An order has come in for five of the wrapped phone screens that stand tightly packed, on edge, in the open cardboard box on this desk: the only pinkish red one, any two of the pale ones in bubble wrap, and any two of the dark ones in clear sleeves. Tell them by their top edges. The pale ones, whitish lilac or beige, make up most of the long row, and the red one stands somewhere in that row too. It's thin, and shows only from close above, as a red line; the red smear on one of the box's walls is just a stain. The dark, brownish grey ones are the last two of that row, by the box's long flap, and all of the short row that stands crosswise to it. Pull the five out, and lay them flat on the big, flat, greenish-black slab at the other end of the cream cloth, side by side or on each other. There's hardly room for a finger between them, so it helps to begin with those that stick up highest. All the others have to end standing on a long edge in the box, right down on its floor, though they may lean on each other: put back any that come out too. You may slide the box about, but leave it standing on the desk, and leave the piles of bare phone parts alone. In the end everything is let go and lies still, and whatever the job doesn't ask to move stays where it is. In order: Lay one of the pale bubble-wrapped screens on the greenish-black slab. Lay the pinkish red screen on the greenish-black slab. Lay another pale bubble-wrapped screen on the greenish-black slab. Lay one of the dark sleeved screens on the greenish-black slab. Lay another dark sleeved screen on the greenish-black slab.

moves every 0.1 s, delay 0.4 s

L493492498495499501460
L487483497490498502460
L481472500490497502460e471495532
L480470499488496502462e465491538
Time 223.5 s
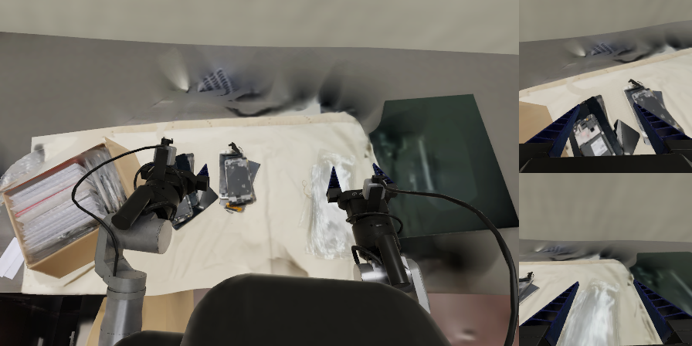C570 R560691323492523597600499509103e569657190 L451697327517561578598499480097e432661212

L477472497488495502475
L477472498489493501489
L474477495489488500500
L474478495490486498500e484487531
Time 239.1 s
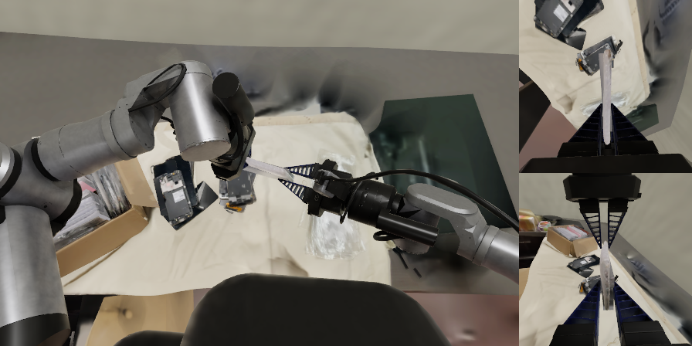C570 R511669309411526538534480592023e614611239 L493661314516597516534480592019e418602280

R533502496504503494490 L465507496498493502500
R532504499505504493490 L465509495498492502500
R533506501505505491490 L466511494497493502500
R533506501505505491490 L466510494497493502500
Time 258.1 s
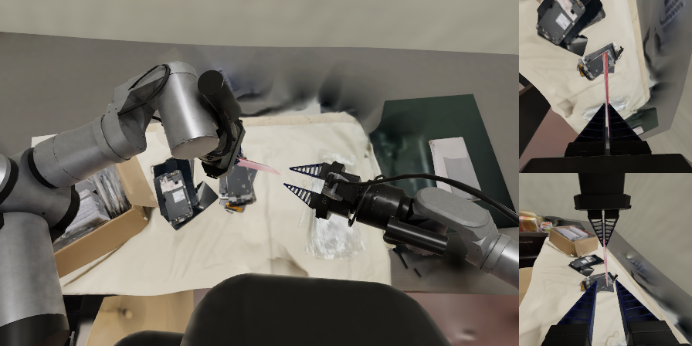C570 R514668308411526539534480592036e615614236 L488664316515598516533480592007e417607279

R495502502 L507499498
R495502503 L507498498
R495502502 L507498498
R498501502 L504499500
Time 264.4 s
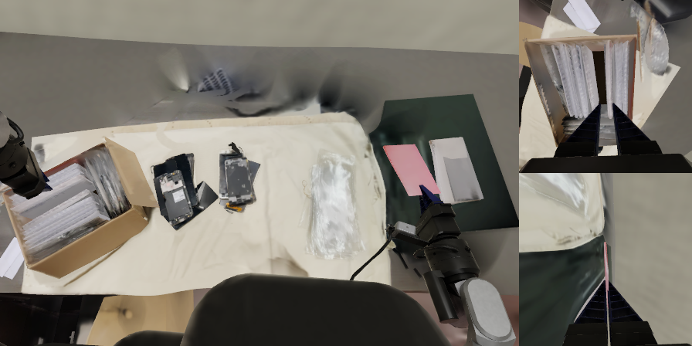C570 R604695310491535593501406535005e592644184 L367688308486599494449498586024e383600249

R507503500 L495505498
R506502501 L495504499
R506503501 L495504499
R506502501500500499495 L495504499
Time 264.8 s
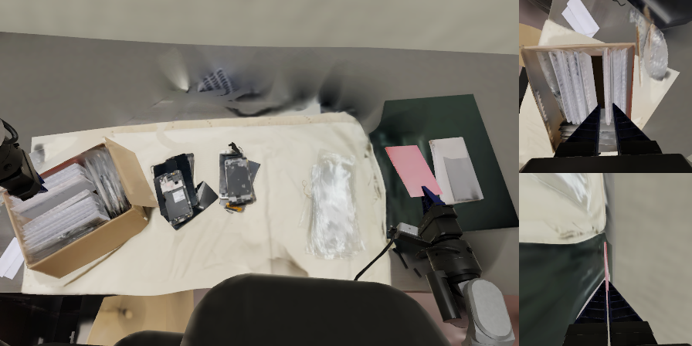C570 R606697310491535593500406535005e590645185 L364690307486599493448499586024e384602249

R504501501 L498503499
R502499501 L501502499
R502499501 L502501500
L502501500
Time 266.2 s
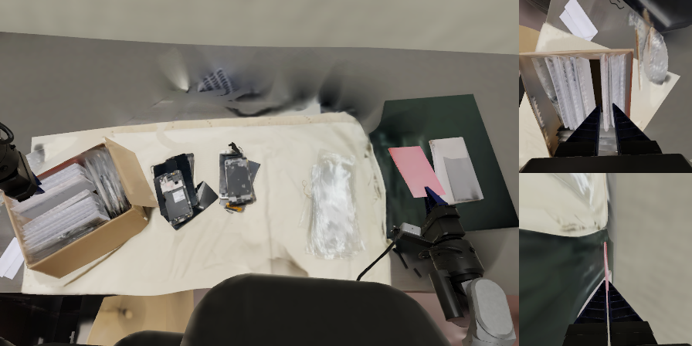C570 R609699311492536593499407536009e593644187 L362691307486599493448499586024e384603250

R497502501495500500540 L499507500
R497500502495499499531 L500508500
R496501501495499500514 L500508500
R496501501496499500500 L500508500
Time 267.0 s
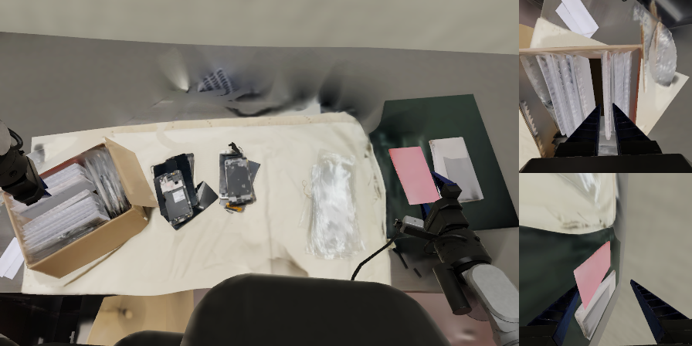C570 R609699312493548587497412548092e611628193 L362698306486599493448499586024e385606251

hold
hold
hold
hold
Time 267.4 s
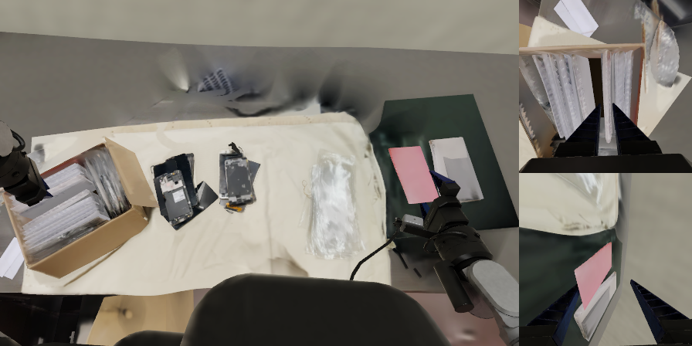C570 R608699312492550586497413550092e613625196 L362699306486599493448499586024e385607251

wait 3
L500500500500499500477
L500500500500499500477
L500500500500500500485
L500500500500500500485
L500500500500500500485
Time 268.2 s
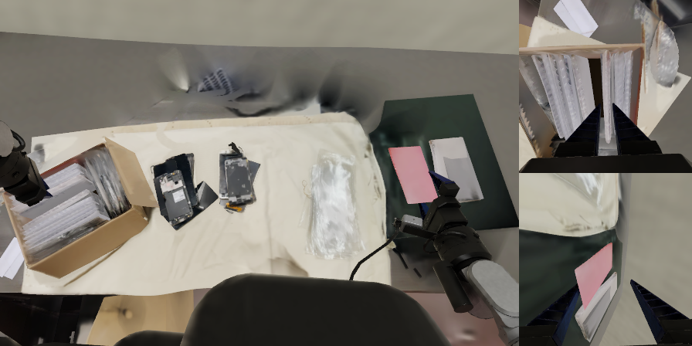C570 R608699312492550586497413550092e613625195 L362699306486599493448499585017e385607251

R502500488 L500489500
R503500477 L500479500
R498495471 L499468501
R494488473 L500464502
R492486476 L500464502
R483474486 L501457502
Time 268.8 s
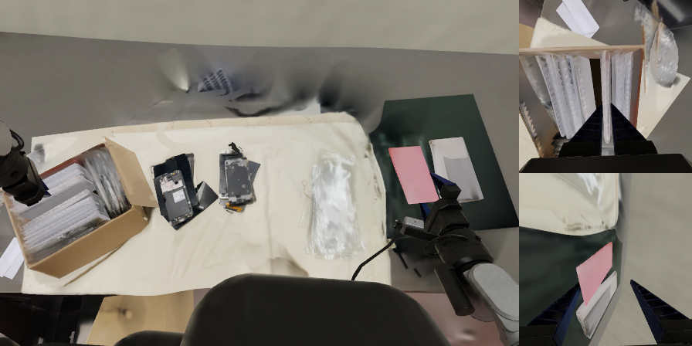C570 R609699308492550586497413550092e612624192 L362695306486599492448499585017e385604250

R473461494 L501448502
R466458497 L500454503
R467462495 L500467502
R480477498 L501483501
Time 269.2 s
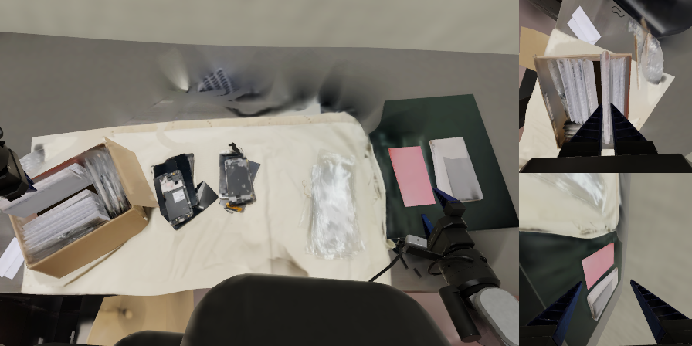C570 R604690299493550586498413550092e614615185 L362678305486599491448500585017e382596248

R492492499 L501493502
L502498501
L501498501
L501498501
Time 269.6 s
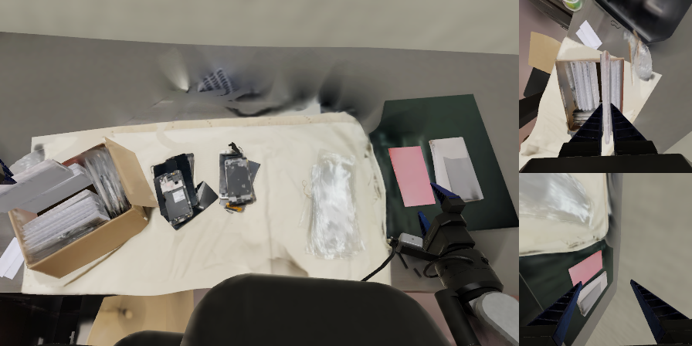C570 R594678298492550586497413550092e619605187 L361667305486599492448499585017e382591247

L500498501
hold
hold
hold
hold
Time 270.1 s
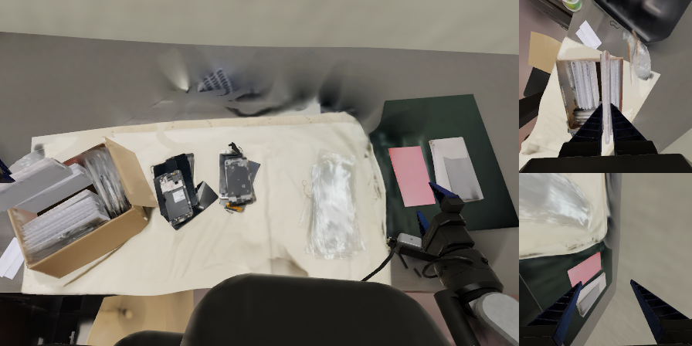C570 R595678298492550586497413550092e619603188 L362666306486599492448499585017e382590246

R493499501498499503460 L511500502500502499490
R487498501497498506460 L522500503501505499490
R481495502496497509470 L531500504502507498490
R479495501495496510489 L533501502502508498490
R478494502495496510500 L534501503501508498490
R479495502495496510500 L534501503501508499490
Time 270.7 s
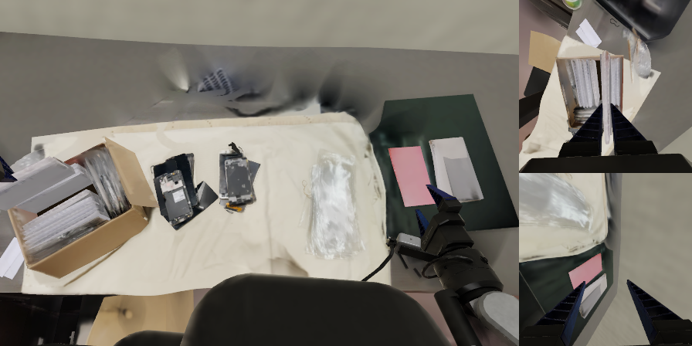C570 R592677298489552585500415552059e620601190 L366666307487599494450499587017e381589246

R478495502495496511500 L535501504502508498490
R478495502495496511500 L535500504502508498490
R479494502495496510500 L534500503502507498490
R480494502495496510500 L536500504502508498490
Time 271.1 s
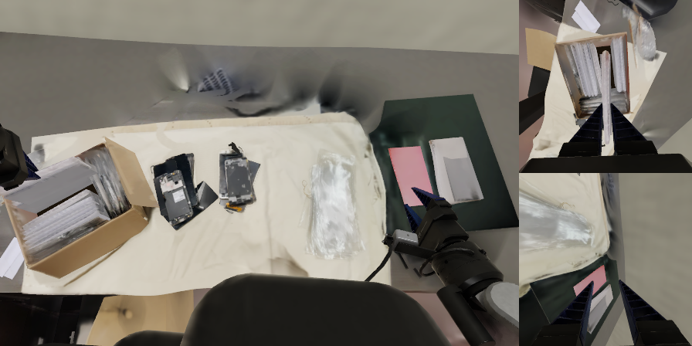C570 R583676298476555580510420559049e622596194 L380666307489599497459498591017e381588244

R479495503495496510500 L536500505502508498490
R480496502495497510500 L536501505502508498490
R480496502495497510500 L535500504502508498490
R479496502495496510500 L535500504502508498490
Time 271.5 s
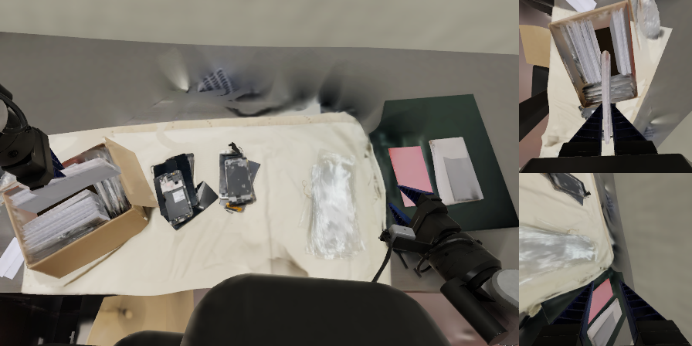C570 R572673299461556573520427566049e623593200 L395666309492600501471496595017e381588245

R479495502495496510500 L535500505502508499490e505514510
R480496502495496510500 L535500504502508498490e506515512
R480496502495496510500 L536500504502508497490
R480496502494497510500 L534500503502507498490
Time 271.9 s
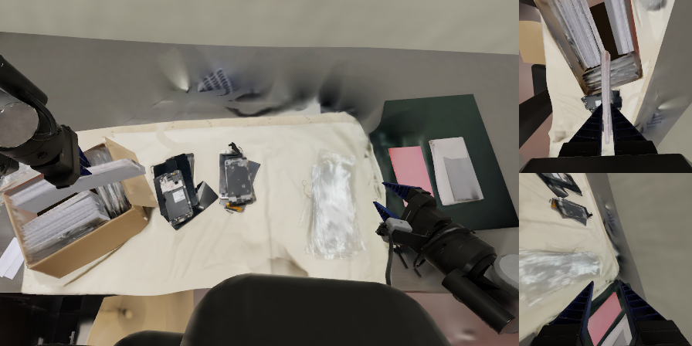C570 R564672300450554567526435571049e623592204 L408666310495600504480495598017e382591248

R480496502494497510500 L536500504502507498490
R480496502495496510500 L535500504501508499490
R480496502495496510500 L535500504501508499490
R480495502495497511500 L536500504502508498490
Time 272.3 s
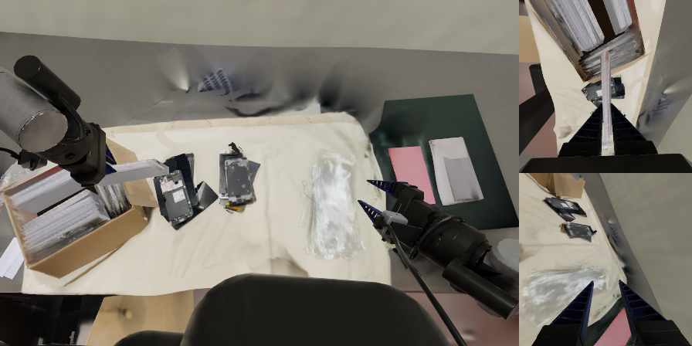C570 R555670300438550560531445578049e624592210 L422665312498600508490492599017e385596252

R480495502495497511500 L535501503502508498490
R479496502495497510500 L535501503502508498490
R479497503495496509500 L535500503502507498490
R479497503495496509500 L535500503502507498490
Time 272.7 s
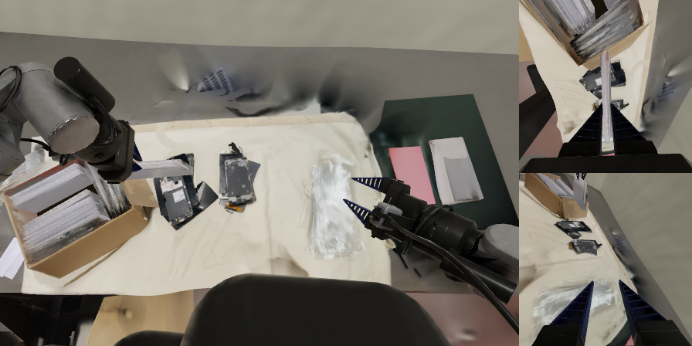C570 R546668300427544553534456583049e623595215 L436665314501599510500490600017e389600259

R480498505496497508500 L535500503502508498490
R479499505496498508500 L535500503502508498490e516501516
R479500505496498507500 L535500504502508498490e517499516
R479500505497498506500 L535500504501507498490
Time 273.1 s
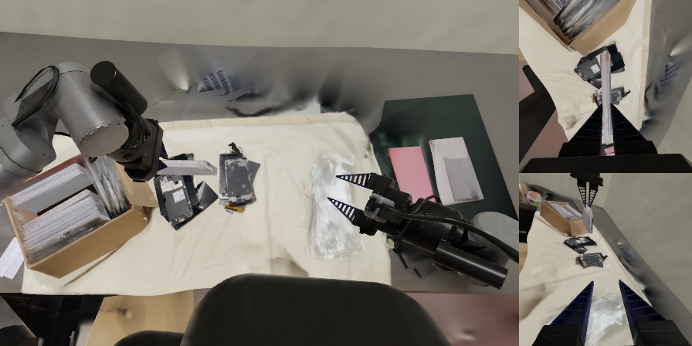C570 R537666301419536546535467588049e622600220 L450665315506599513510487599017e395603264

R480501506498498505500 L535501504501507499490
R480502506498498504500 L534500504502507499490
R480503507498499503500 L534500503502507498490
R480504508498500502500 L534500503502507498490
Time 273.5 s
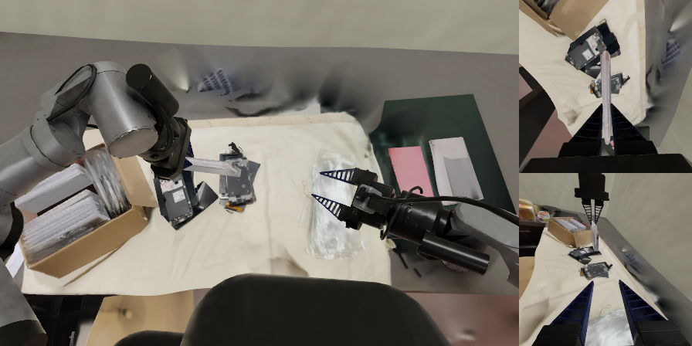C570 R528665303414530541535475590049e620606226 L465665316510599514521484597017e402604270

R482505507 L532499500501506499490
R485504507 L527497498501504499490
R488504506500500501500 L521498498
R494503504 L512499499
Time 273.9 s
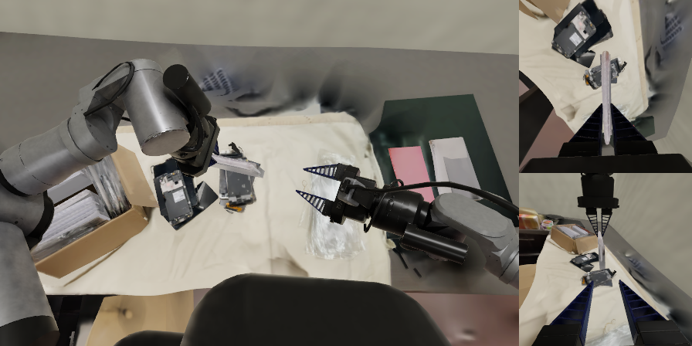C570 R518667306412526539534480592049e617612232 L480664317514598515531481593017e411606276

R496503503 L510499498500501500490e505493504
R495503503 L510499497e505492504
R494502503 L509498497
R496502503 L509499497
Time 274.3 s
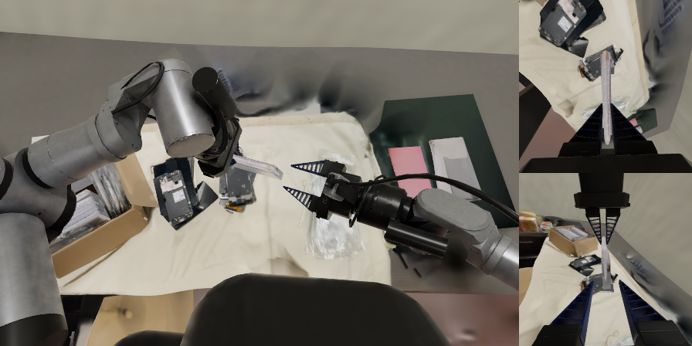C570 R514668308411525539534480592049e615614235 L488663316515598516533480592017e416606279

R497502503 L508499497
R497503503 L507500497
R496503503 L507500498500501500490
R496502503 L507499498
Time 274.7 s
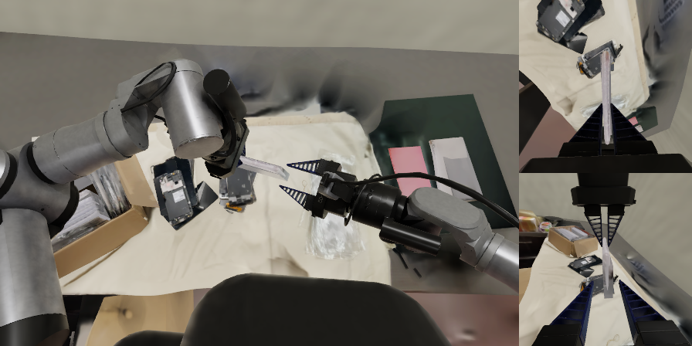C570 R512668308411525538534480592049e614616236 L491662315515598516533480592017e418604280

R498501502 L504500499
L502501499
Le499496500
Le499496500
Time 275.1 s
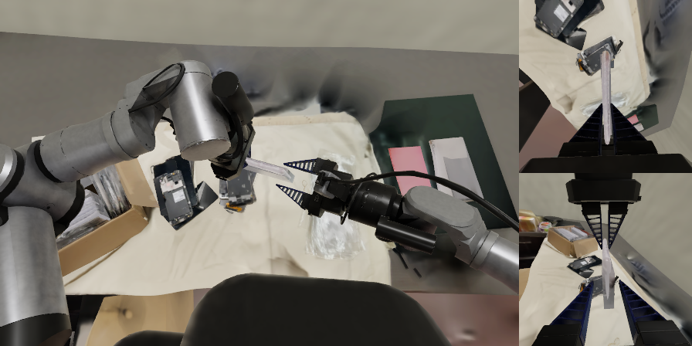C570 R510669309411525538534480592049e613616237 L493662314516598516534480592017e420604281

hold
hold
hold
hold
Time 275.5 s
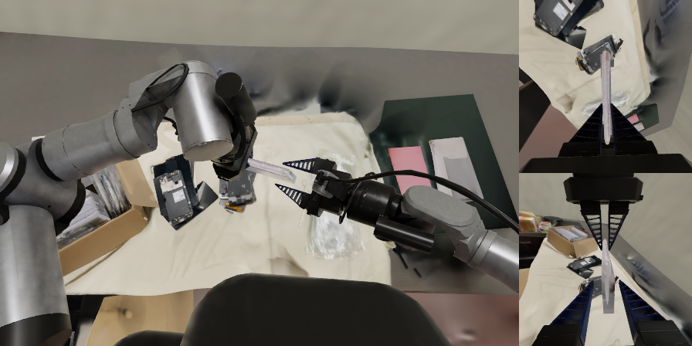C570 R510669309411525539534480592049e613616238 L494662314515598516534480592017e421604281

hold
R500500500500500500460
R500500500500500500460
R500500500500500500464
R500500499500500500482
R500500500500500500482
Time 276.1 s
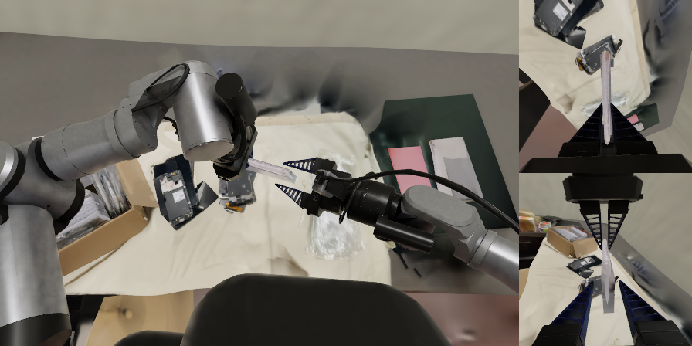C570 R510669309411526539534480592035e613616238 L494662314516598516534480592017e421603281

R500500500500500500482
hold
hold
hold
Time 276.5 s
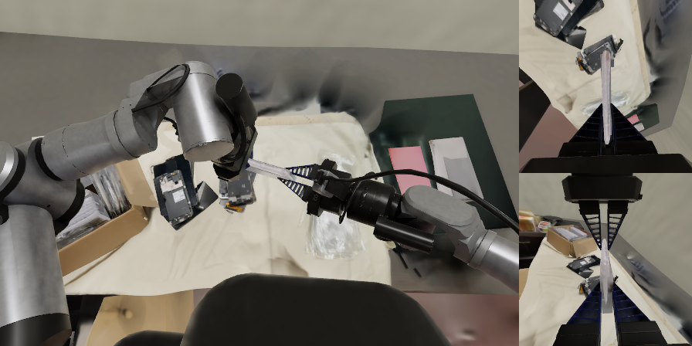C570 R510669310411526539534480592018e614616237 L494662314516598515534480592017e420603281

hold
R510497496 L493495502501500500514
R520495492 L486490503501500500506
R530497492501501497490 L475492503500501502500
R531495494502502496490 L475497498499504502500
R533498497504503494490 L473504498500505503500
R533501499505504493490 L473508497500505503500
R533503501506505491490 L474510495499505503500
R533503503506505491490 L474510496500505503500
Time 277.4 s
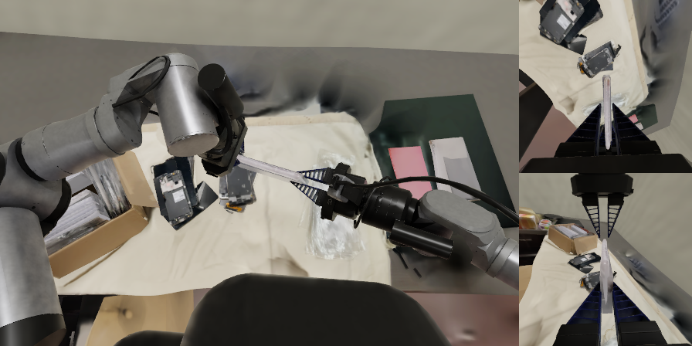C570 R521668307413528540535478591018e617611231 L486659316515598516537479591023e415601279

R533503503506505491490 L475511496500506503500
R534504503506505491490 L474511496500506503500
R534504502506505491490 L474510496500505503500
R534504503506506491490 L474510496499505504500
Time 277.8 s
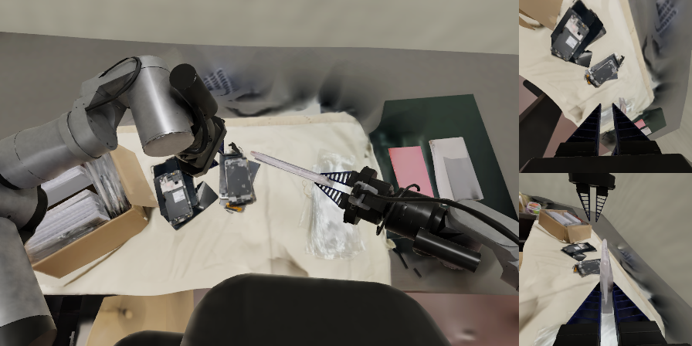C570 R536669307420536549537464586018e621605223 L474662315511598516545481587023e407601275

R534504503506505491490 L474510496499506504500
R534504502506505490490 L473511496500505503500
R535504503506506490490 L473512496500505503500
R533503503506505491490 L474511496499506503500
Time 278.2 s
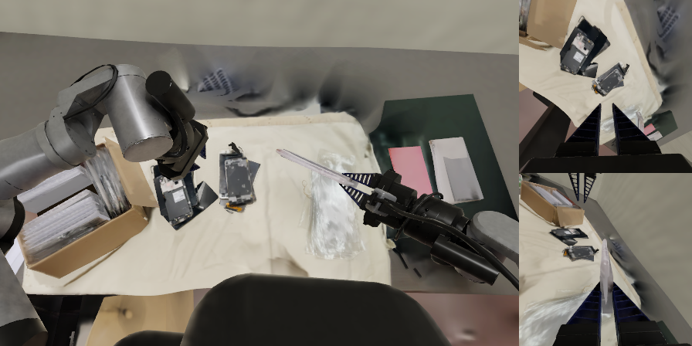C570 R550671308429541558538452579018e623602215 L463666315508598516553482583023e400600270

R534503503506505491490 L474511496499505503500
R535504503506506491490 L473511496500505504500
R535505503506506491490 L473511495500505504500
R535504503506505490490 L474511495499505503500
